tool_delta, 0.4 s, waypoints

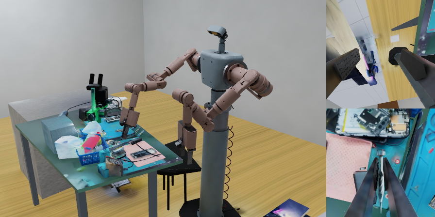R -257 820 1704, -26 91 -32, -69 6 72, 8. L 119 754 1318, 0 100 1, -34 -1 94, 82. Camera 873, 0 34 94, 100 0 0

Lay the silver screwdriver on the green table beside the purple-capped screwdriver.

R503499480500501500492 L500500500
